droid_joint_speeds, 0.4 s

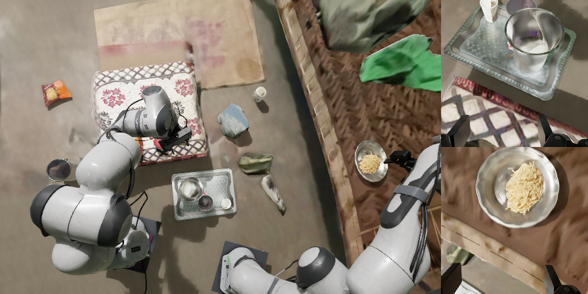R joints -17 15 -16 -69 4 83 -1, 536 -579 592, 0 0 -100, -52 -85 0, 85. L joints 27 15 -29 -129 -20 118 141, 430 169 223, -38 -40 -83, -75 66 2, 71. Camera 289 115 1386, 17 -10 -98, 28 -95 15

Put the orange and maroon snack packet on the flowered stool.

[0.00, 0.00, 0.00, 0.00, 0.00, 0.00, 0.00, 0.03, 0.13, -0.14, 0.14, -0.06, -0.03, 0.08, -0.11, 0.21]
